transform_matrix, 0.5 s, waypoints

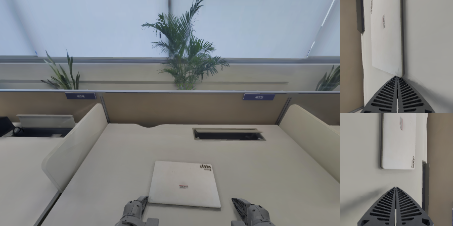R 350 -253 42, 81 4 -59, 59 -1 81, 0. L 368 136 17, 79 -11 -60, -60 6 -80, 0. Base. Camera 48 24 670, 85 1 -53, 1 -100 0
right matrix: -0.030 0.590 0.807 0.350 0.999 -0.006 0.041 -0.253 0.029 0.807 -0.589 0.042; gripper: 0.000
left matrix: -0.127 -0.601 0.789 0.368 -0.992 0.062 -0.113 0.136 0.019 -0.797 -0.604 0.017; gripper: 0.000
base: 0.000 0.000 0.000

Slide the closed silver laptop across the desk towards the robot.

right matrix: -0.027 0.591 0.806 0.346 0.999 -0.003 0.035 -0.251 0.023 0.806 -0.591 0.039
left matrix: -0.060 -0.588 0.807 0.356 -0.998 0.015 -0.064 0.119 0.026 -0.809 -0.588 0.016
